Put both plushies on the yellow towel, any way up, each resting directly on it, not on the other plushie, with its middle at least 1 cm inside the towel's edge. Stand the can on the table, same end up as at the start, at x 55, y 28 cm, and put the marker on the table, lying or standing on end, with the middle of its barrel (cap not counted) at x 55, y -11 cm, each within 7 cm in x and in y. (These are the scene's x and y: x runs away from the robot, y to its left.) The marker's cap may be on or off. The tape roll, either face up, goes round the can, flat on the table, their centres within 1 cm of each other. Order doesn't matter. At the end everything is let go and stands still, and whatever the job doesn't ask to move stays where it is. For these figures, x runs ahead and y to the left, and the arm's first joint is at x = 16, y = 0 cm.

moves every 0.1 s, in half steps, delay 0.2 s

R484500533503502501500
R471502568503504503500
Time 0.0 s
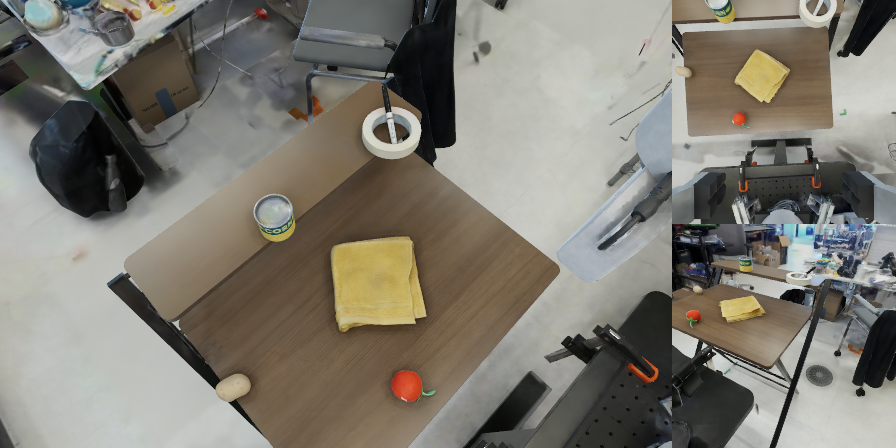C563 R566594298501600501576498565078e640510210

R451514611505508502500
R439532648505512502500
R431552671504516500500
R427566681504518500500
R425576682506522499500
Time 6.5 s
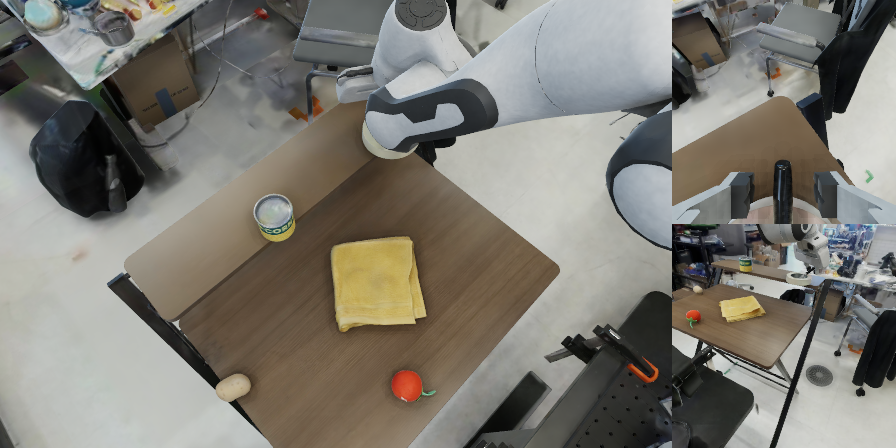C563 R523661406494593536598499520040e575559299

R498506501
R500504500
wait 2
R500504500498500501495
R500504500498500501495
R500504500498500501494
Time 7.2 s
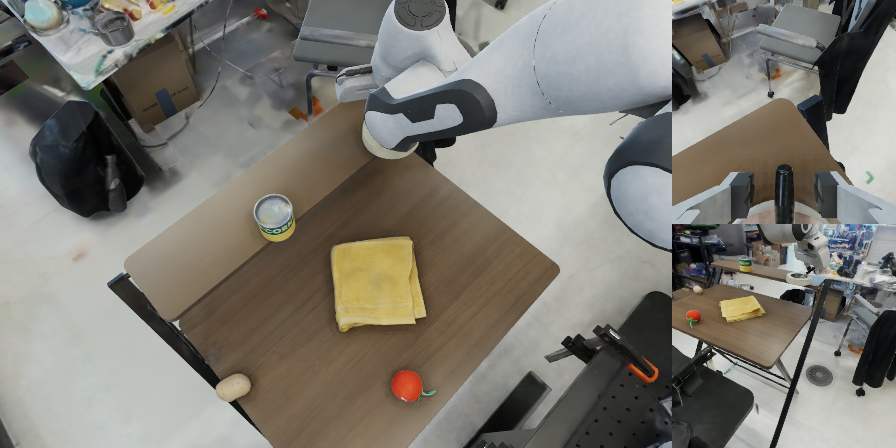C563 R522661406494593536598499519036e575560299

R500502500498500501494
R500502500498502501494
R500502500498500501494
R500502500498500501494
R499502498498500501494
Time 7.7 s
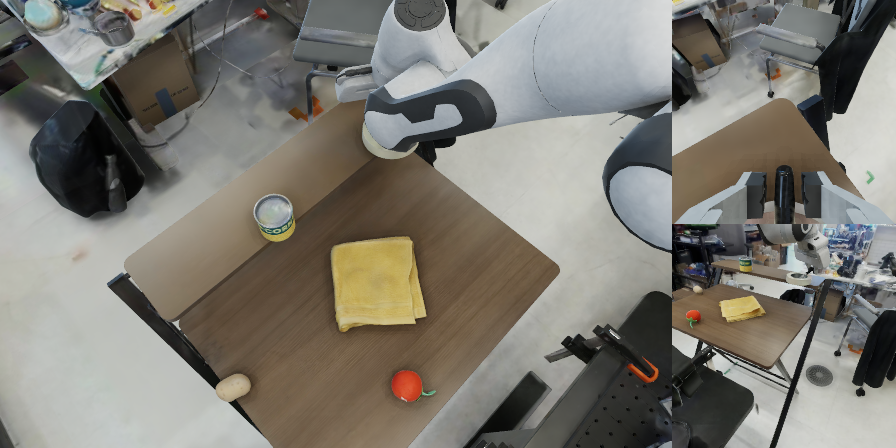C563 R522662406494593536598499519022e575560299

R499502498498500501495
R499502498498500501495
R499502498498500501495
R499502498498500501495
R501502497498500501495
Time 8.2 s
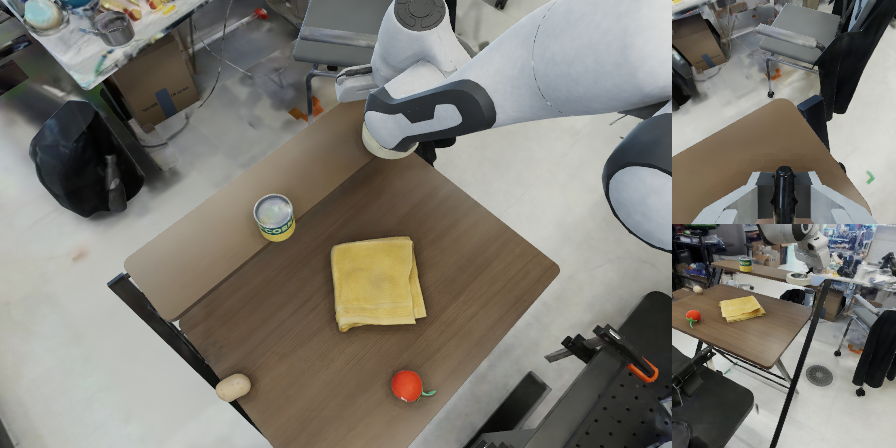C563 R522662406494593536598499519012e575560299

R502460499498500501507
R502420499
R512398484
R527386466495498498500
R565412419488498497500
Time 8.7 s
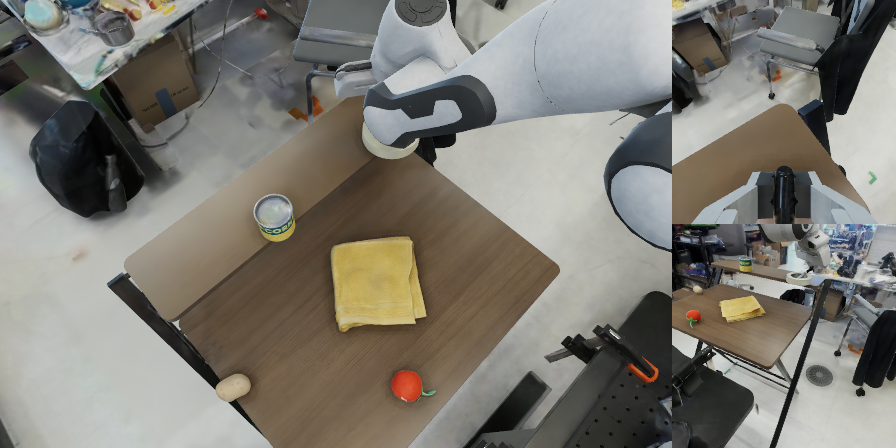C563 R521656408492592538598501518012e576556298

R596442376482496495500
R623480343479496492500
R634502324478494495500
R635522322478494495500
R634532323477494497500
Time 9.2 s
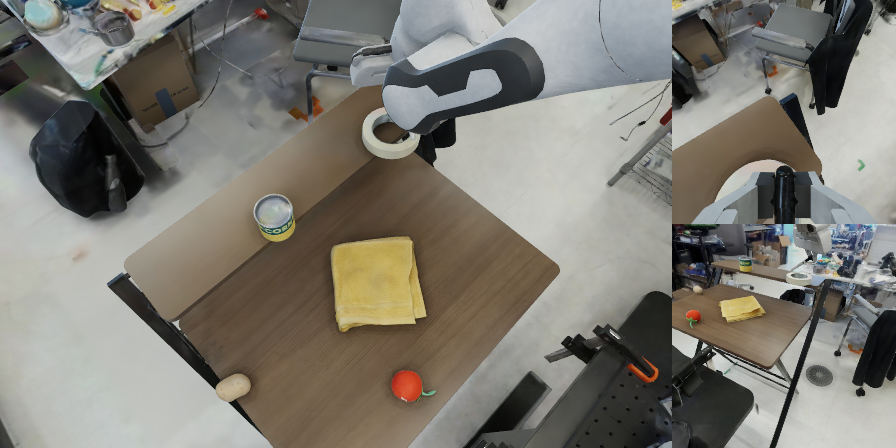C563 R533648395495595531599499516012e581541292

R625544329477494497500
R617552334476492500500
R607566341476492500500
R601576348478492501500
R591590361480492500500
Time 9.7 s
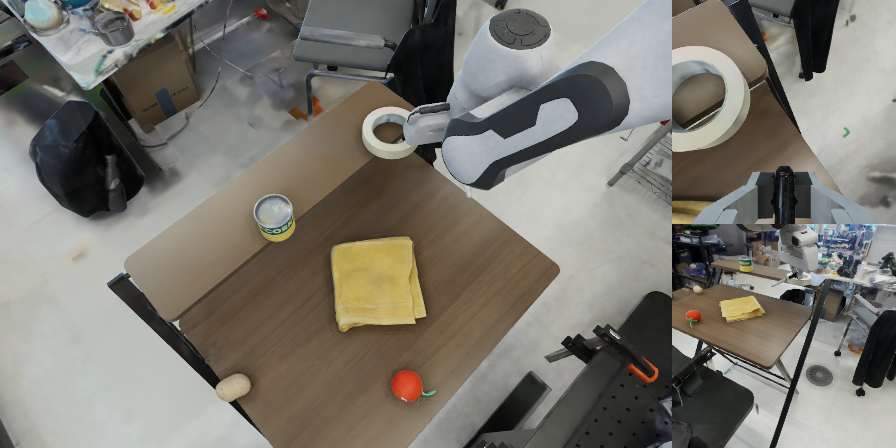C563 R556660368499599517599498516012e588530287

R583602371480492500500
R565618395483492501500
R550634415484492503500
R529630441488492503500
R513622459490494502500
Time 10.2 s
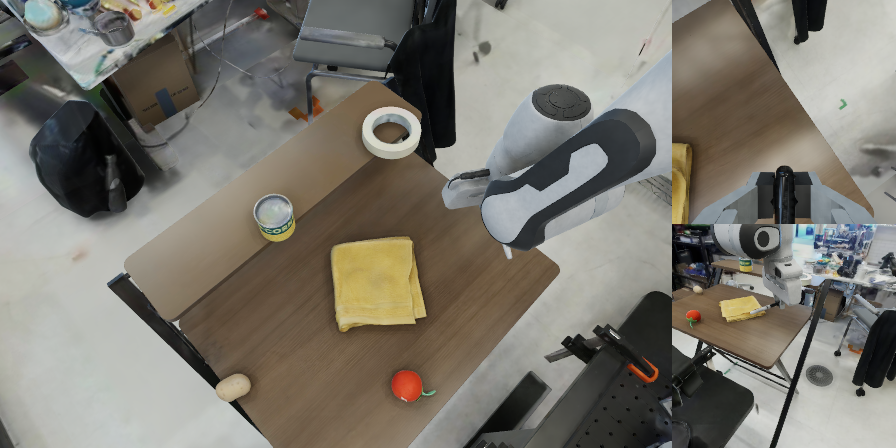C563 R571677349501600506599498517012e591532291

R499596478495494502500
R488574492497494503500
R482552499498494505500
R482536499499494507500
R483520497499494507500
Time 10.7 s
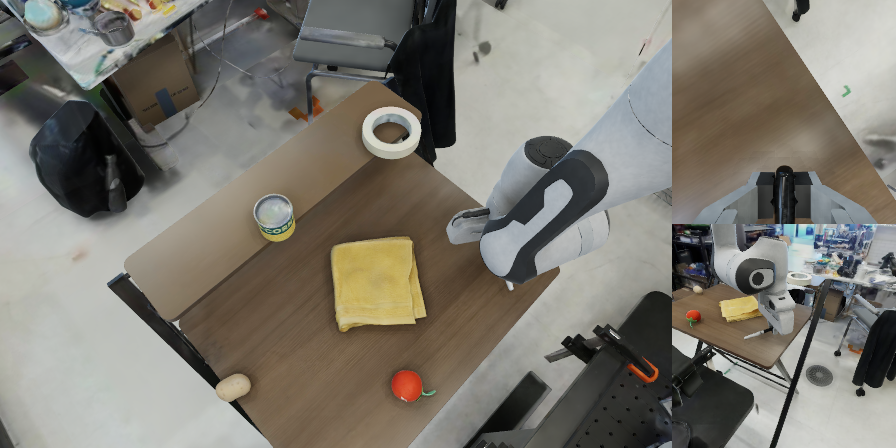C563 R576698343503600501599497517012e590546301

R487508495501494506500
R489502494501494506500
R488498492500494504500
R490498491498494505500
R490498491498492505500
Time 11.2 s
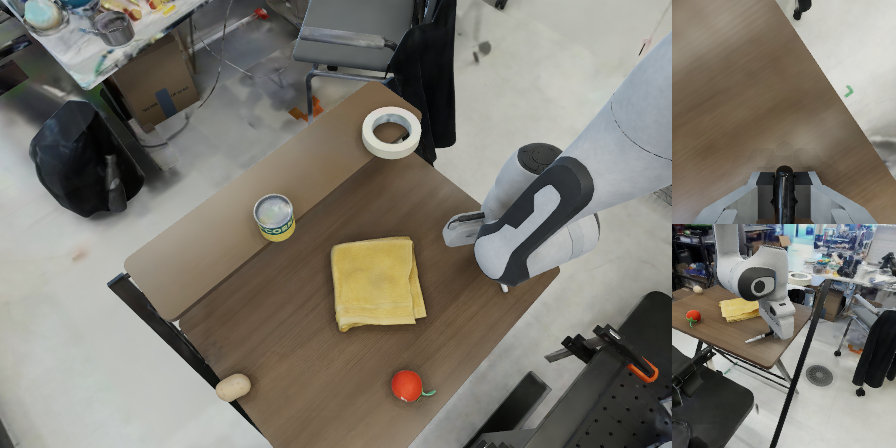C563 R576701344502600501599498517012e589550303

R490498491498492505500
R490498491498494505500
R490498491498494505500
R489498490498494505500
R489498490498494505500
R489498490498494505500
R489498490498494505500
R489498490498494505529
R491498491500494504529
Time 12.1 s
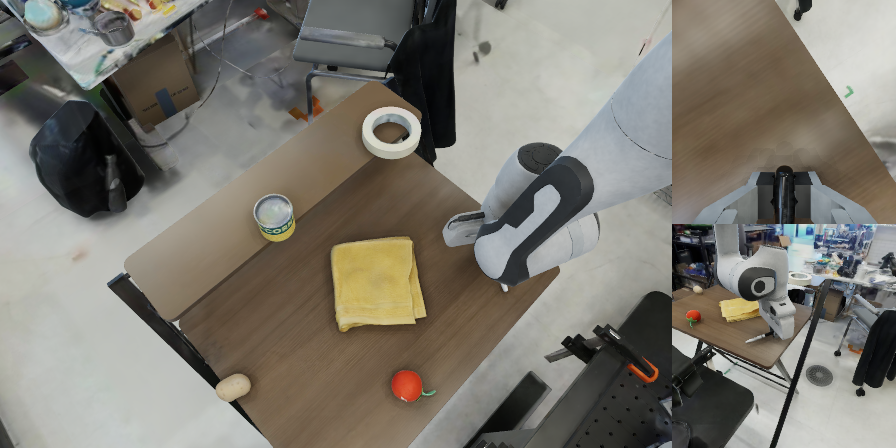C563 R575701344502600501598498517012e589550303

R495498493499496503519
R500498496
R502498495
R500498496
R500498496
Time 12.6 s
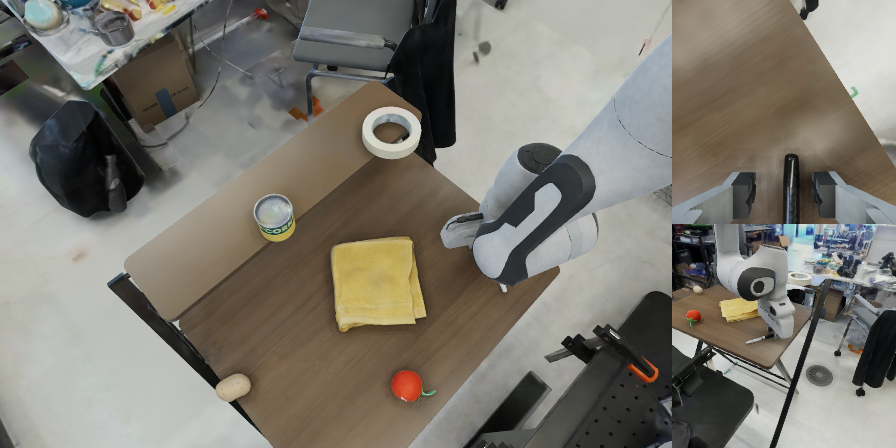C563 R574701343500600500598500520037e590550303

R500498496
R499460494
R499424492
R482388464500492500540
R466360434500486500540
R442358388497480499527
R424370354497474497505
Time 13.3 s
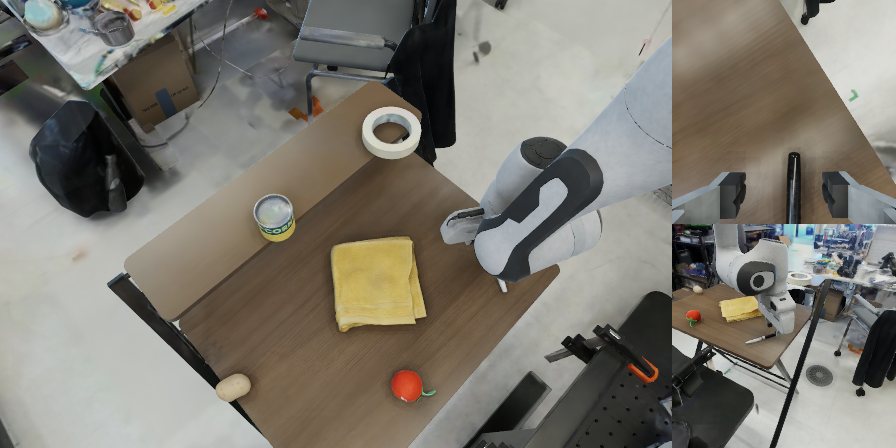C563 R572693343499600502598501522073e590544298

R415394332496470495500
R411416323498470495500
R411438323498470495500
R412452327498472496500
R413466333501472497500
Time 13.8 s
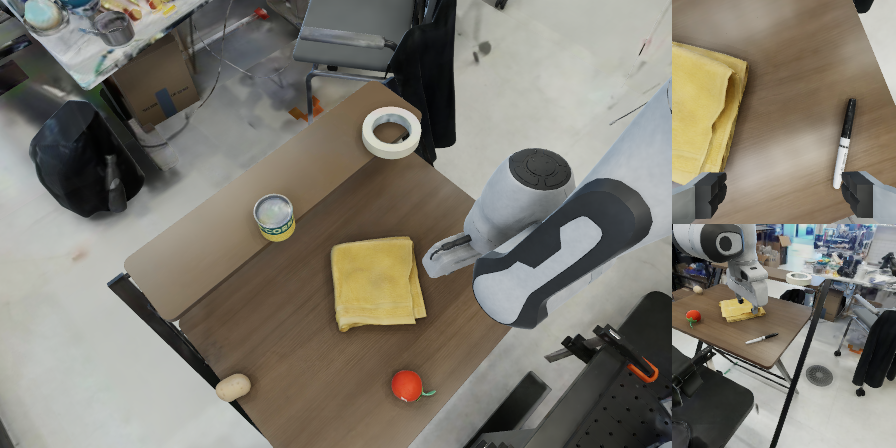C563 R554677317499600500591501542077e584528281

R413476337501474497500
R415490343502476499500
R415504347502478499500
R430520371502484499500
R445538395502488499500
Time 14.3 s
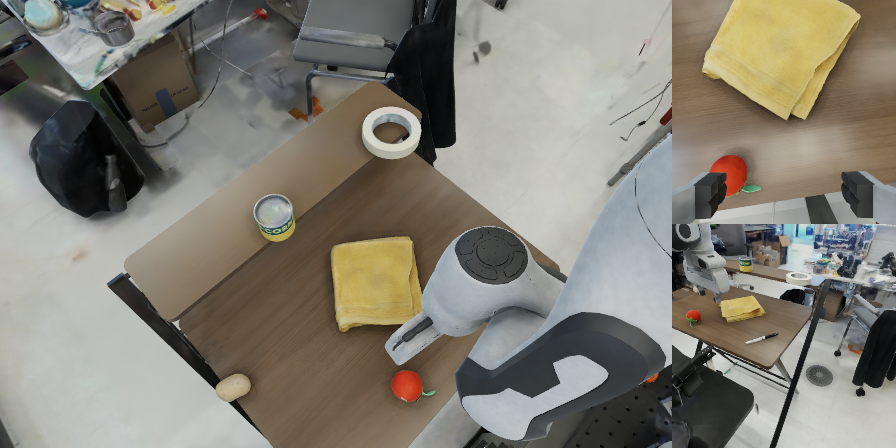C563 R536675288500600499580501559077e573525266

R467552436
R481564467
R491562491
R496556502
R495538504
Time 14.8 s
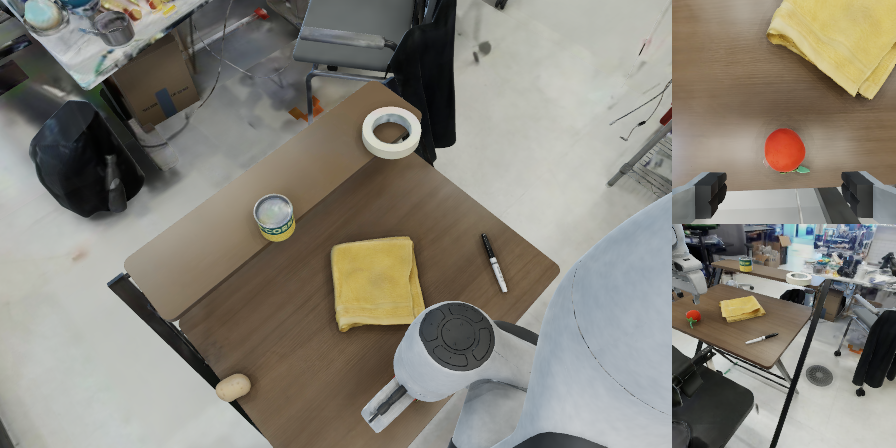C563 R529681273500600499575501566077e565528259

R495522504
R495510504
R497502503
hold
hold
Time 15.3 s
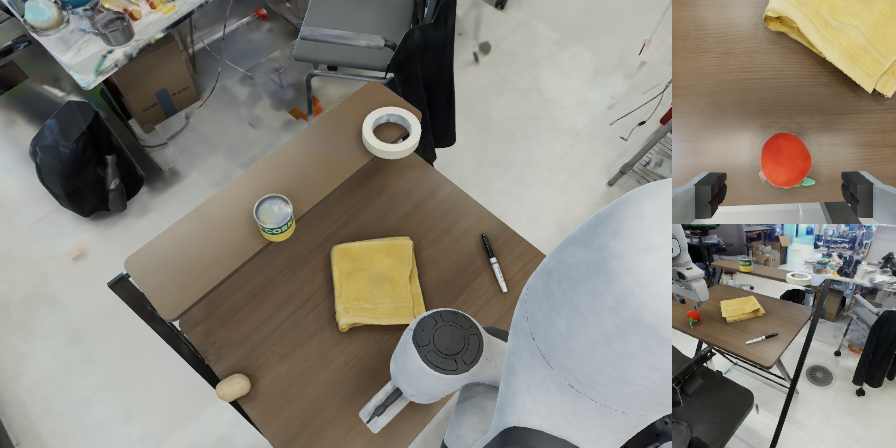C563 R528686274500600499576501565077e561533261

hold
R501528497
R503554497
R503568497
R501576497
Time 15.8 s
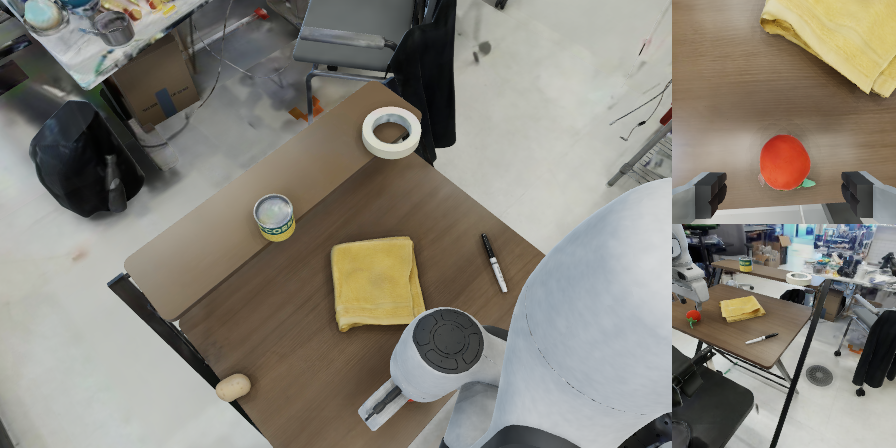C563 R529687274500600499577501564077e560535261

R497564499
R496548500
R494528501
R494512501
R493502499
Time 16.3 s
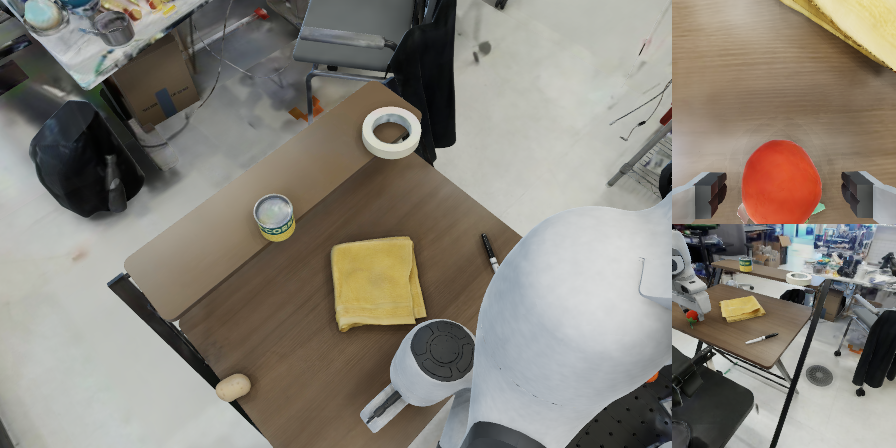C563 R529697274500600499577500563077e555543264

R495498498
hold
hold
hold
hold
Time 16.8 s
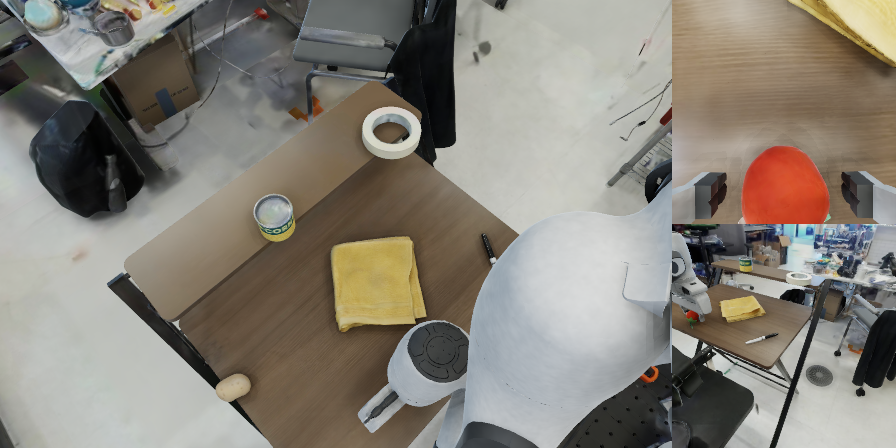C563 R529698274500600499577500563077e554545263

hold
hold
hold
hold
hold
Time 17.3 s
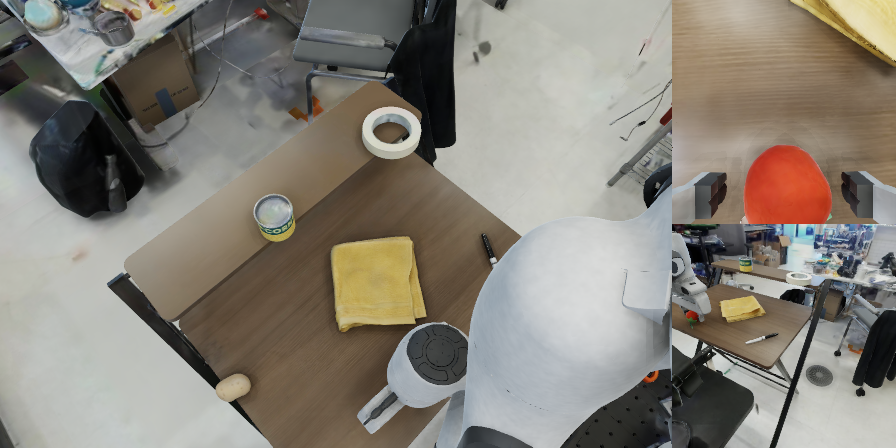C563 R529698273500600500577500563077e553545263

R500500500500498500495
R500500500500498500495
R500500500500498500493
R500500500500498500493
R500500500500498500493
R500500500500498500493
R500500500500498500493
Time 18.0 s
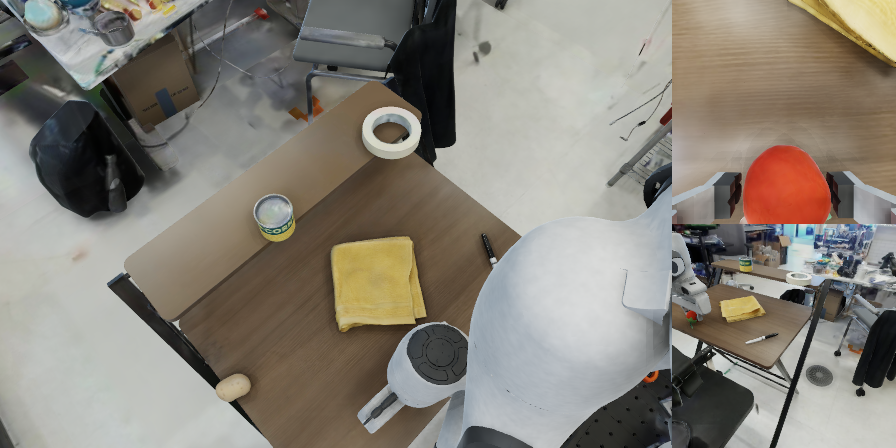C563 R529698273500600500577500563060e553545263

R500500500500498500493
R500500500500500500493
R500500500500500500493
R500500500500500500493
R500500500500500500493
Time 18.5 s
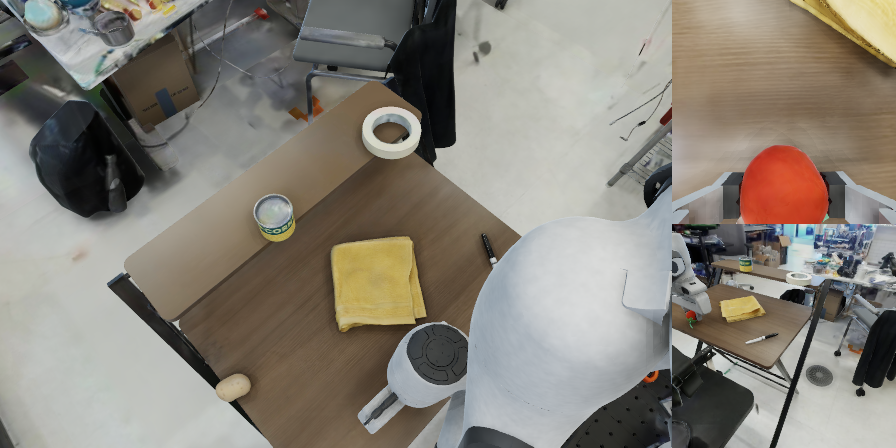C563 R529698273500600500577500564046e553545263

R500500500500500500495
R500500500500500500495
R502468504500500500506
R501436506
R497408543
R496388574
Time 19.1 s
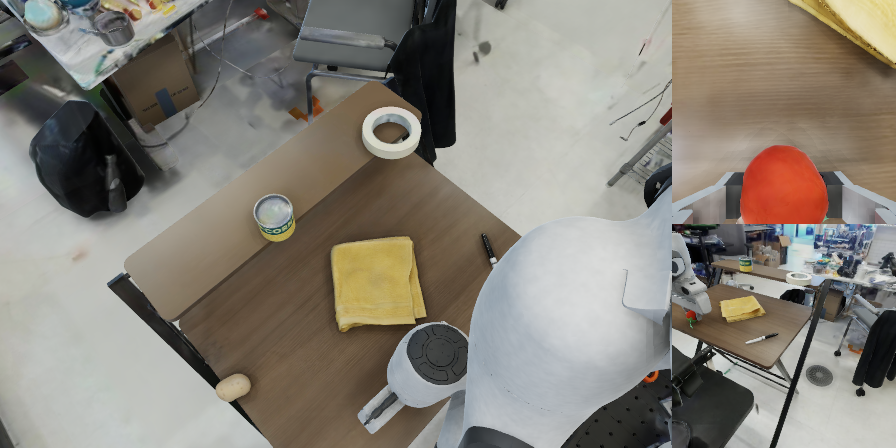C563 R528697274500600500577500564045e555542263

R496394620
R496408653
R497440672
R493470676
R490504649495496498500
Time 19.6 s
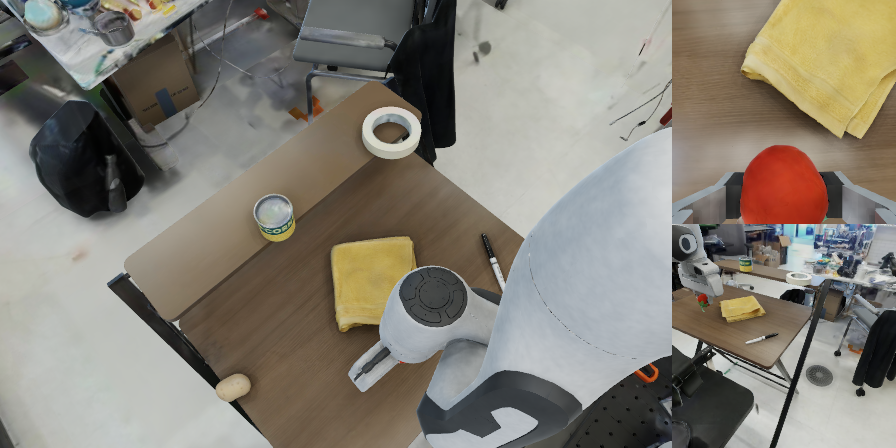C563 R525681294500600502578499563045e564533267

R484530617493496499500
R484554566494496501500
R484570529494496501500
R486570504494496501500
R488560497494494501500
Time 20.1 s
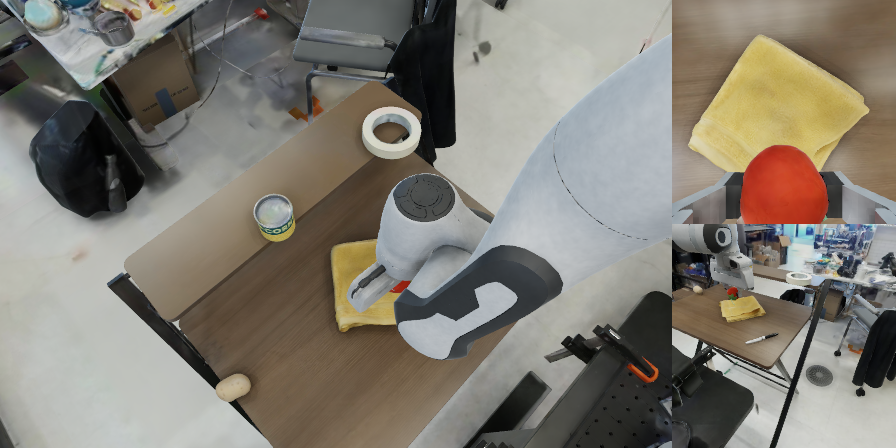C563 R524682317500600502578499562045e569535277

R488538499496496502500
R491522504
R493510505
R493504505
R495504502
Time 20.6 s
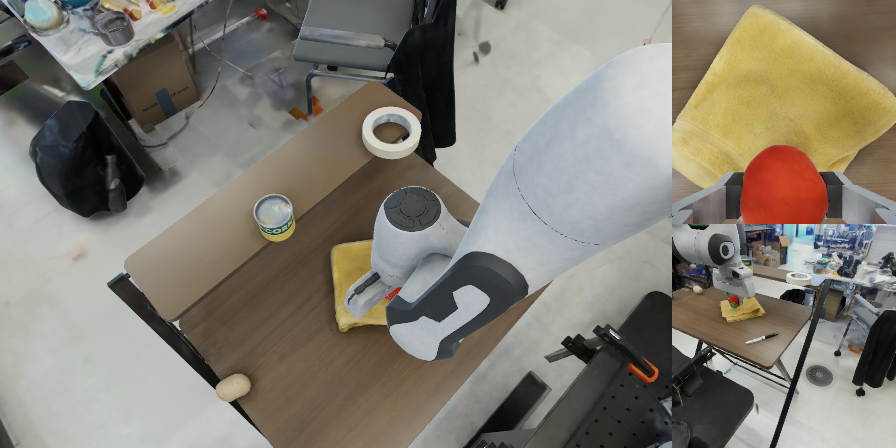C563 R524689316501600500578499563045e566541280

R496504502
R496504502
R496504502
R496504502
R496504502
R496504502
R498504501
R501504502
R501504502
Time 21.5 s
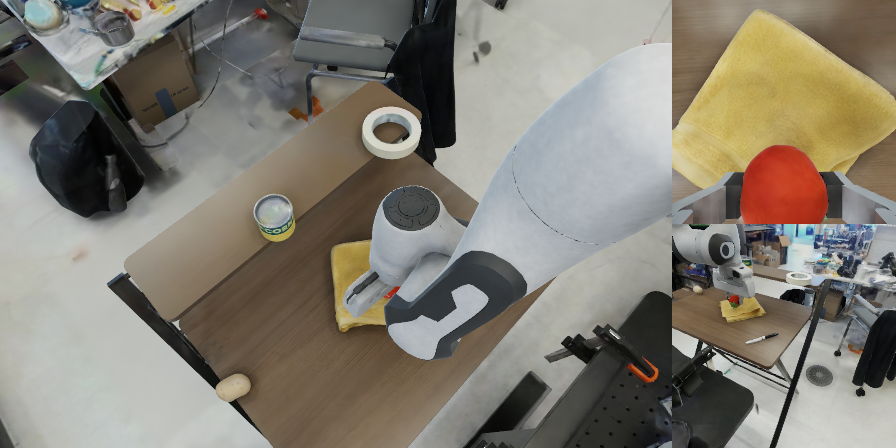C563 R523689316501600500577499564045e566542280

hold
hold
hold
hold
R500502500499500503518
R500502500498500501518
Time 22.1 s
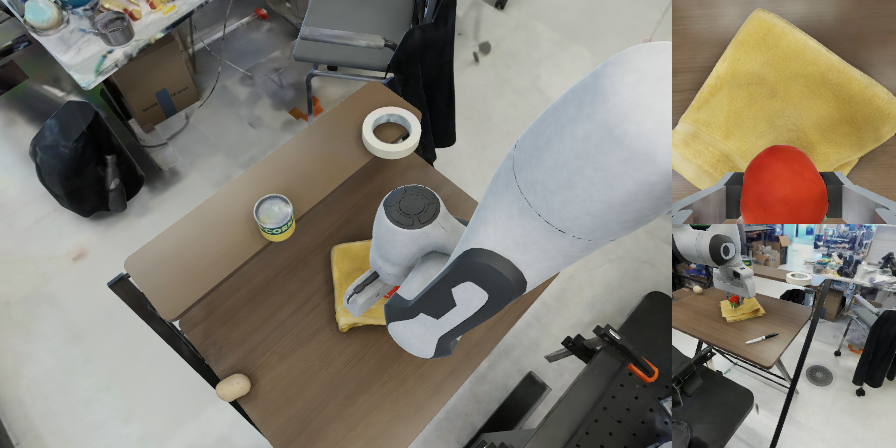C563 R523689316501600500577500564045e567542281

R500502500500500500513
R502500499
R500500500
hold
hold
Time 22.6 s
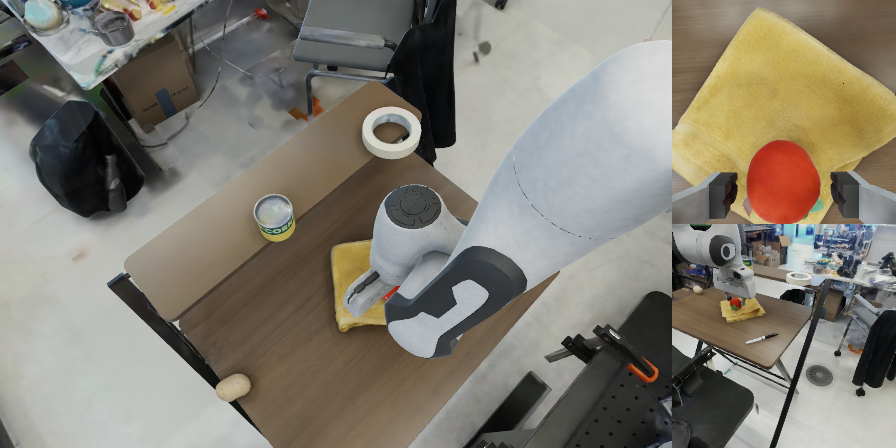C563 R523689316500600499577501564063e567541281

hold
R500456500
R500414500
R480388485500490500515
R464372468499482498515
R426382432498464496510
R397402406498450496500
R374432389500434496500
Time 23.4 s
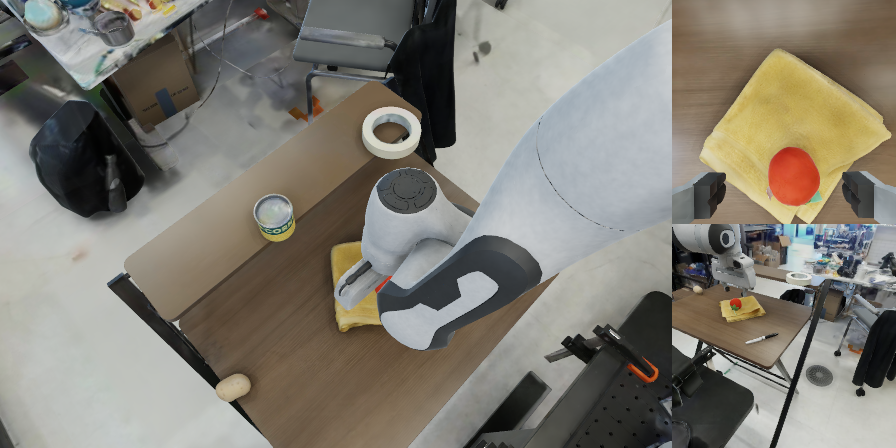C563 R516676316498600500572502570078e569536277

R360458387500424496500
R354482394502418495500
R350496404502416495500
R347516412502416495500
R345532416502416495500
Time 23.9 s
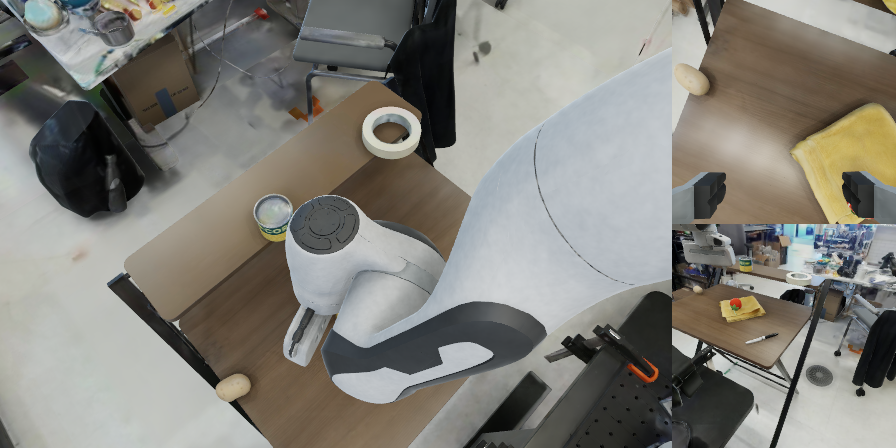C563 R489666294498600499532502595078e565534268

R345550418502422495500
R346564419502428495500
R370576433503442497500
R391584448503454497500
R429580473505470496500
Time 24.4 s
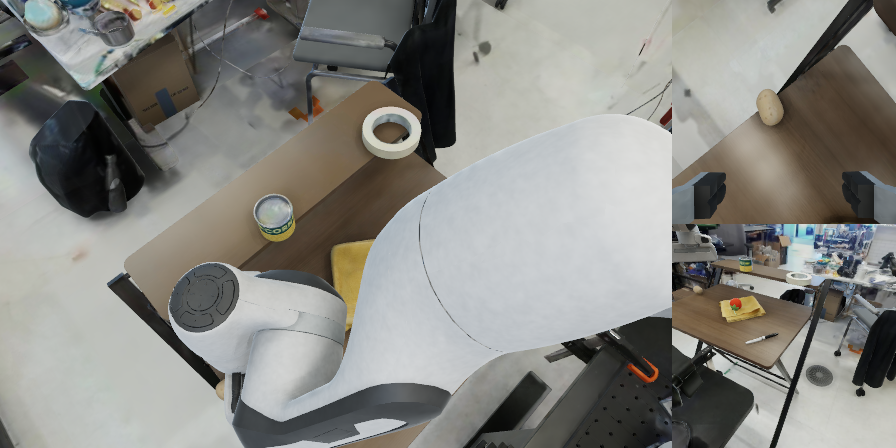C563 R462672277498600498484501599078e554547266

R457574491505480496500
R477556503505488496500
R488540508505492496500
R492518508505496496500
R495504504505498496500
